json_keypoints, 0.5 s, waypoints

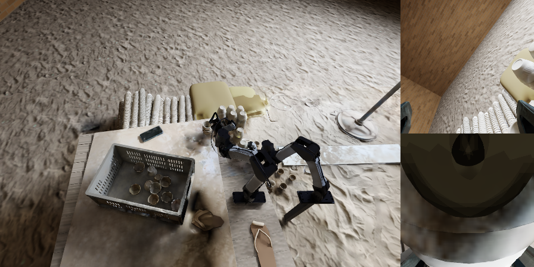R 323 199 0, 28 88 -39, 95 -32 -4, 69. L 400 391 290, 100 -5 6, 2 -57 -82, 98. Camera -426 542 1255, 59 -2 -81, -2 -100 2
{"right": {"points": [289.5, 93.6, 47.5, 281.1, 212.8, 2.0, 365.1, 184.4, -1.7]}, "left": {"points": [280.1, 396.7, 282.2, 401.1, 357.5, 241.4, 398.3, 424.9, 337.6]}}

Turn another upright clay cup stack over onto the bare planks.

{"right": {"points": [292.2, 94.9, 44.7, 289.5, 214.3, -0.1, 370.3, 184.6, -1.3]}, "left": {"points": [290.7, 414.1, 228.8, 409.6, 374.5, 181.9, 410.3, 468.9, 253.1]}}
